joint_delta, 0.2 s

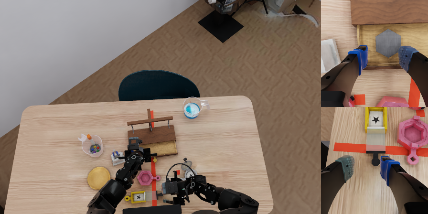R joints 27 49 -72 84 11 35 10, 163 -42 73, -4 71 -71, 100 4 -1, 37. L joints -33 -8 50 53 -44 32 32, 362 65 37, 49 2 -87, 4 -100 0, 44. Camera -29 -26 1299, 44 -2 -90, -6 -100 -1

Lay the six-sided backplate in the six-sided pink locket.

R500500500500500500500499 L485532492448498500486501
